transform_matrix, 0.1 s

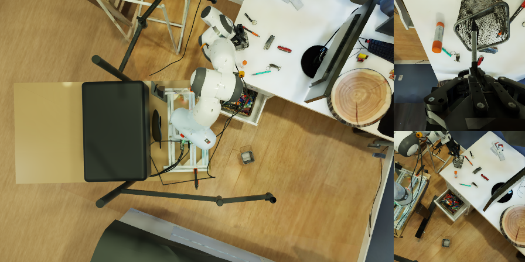R 293 489 193, 63 -23 -74, 32 95 -1, 10. Camera 49 -12 1982, -2 0 -100, 100 -3 -2
matrix: -0.703 0.321 0.635 0.293 0.228 0.947 -0.226 0.489 -0.674 -0.015 -0.739 0.193; gripper: 0.010

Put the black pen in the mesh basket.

matrix: -0.720 0.313 0.620 0.293 0.233 0.950 -0.208 0.492 -0.654 -0.005 -0.757 0.147; gripper: 0.000
